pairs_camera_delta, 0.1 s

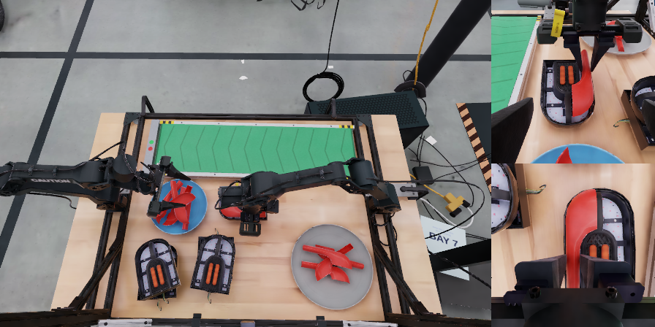R 6 161 972, -13 43 89, 6 -90 44, 18. L -184 85 890, 92 25 30, -10 90 -42, 79. Camera 1034, 0 -41 -91

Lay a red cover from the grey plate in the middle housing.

R: position x=-1 y=+0 z=+1 rotation rx=+0.1 ry=-0.7 rz=-0.2 grip=-5 | L: position x=+0 y=+0 z=+0 rotation rx=+0.0 ry=+0.0 rz=+0.1 grip=+1
